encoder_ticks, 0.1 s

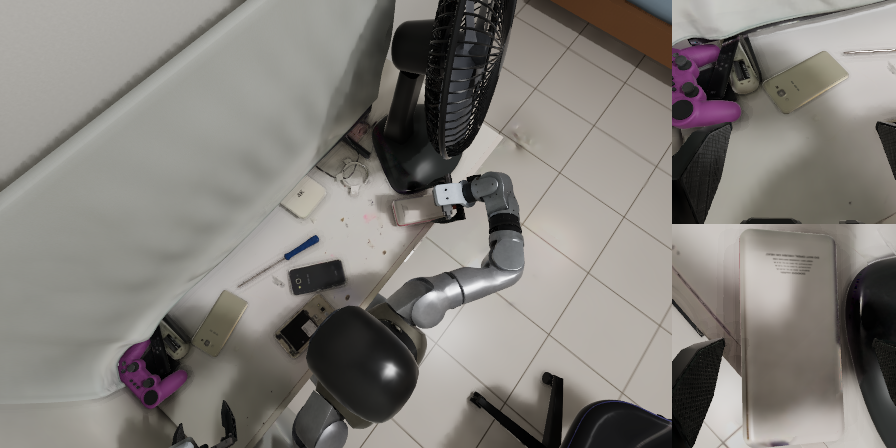R joints 52 -68 -44 29 37 -28 80, 91 -397 58, 47 35 -81, 75 -65 16, 82. L joints 36 65 101 -36 -58 86 -65, 163 276 193, 74 -33 -58, -38 -93 4, 82. Camera 86 -10 884, 18 -21 -96, -76 -65 0
2643,1278,1550,2375,2471,1729,2964,82,2453,2791,3194,1643,1386,3023,1314,82

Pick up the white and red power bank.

2596,1276,1592,2433,2427,1680,2970,82,2453,2791,3194,1643,1386,3023,1314,82
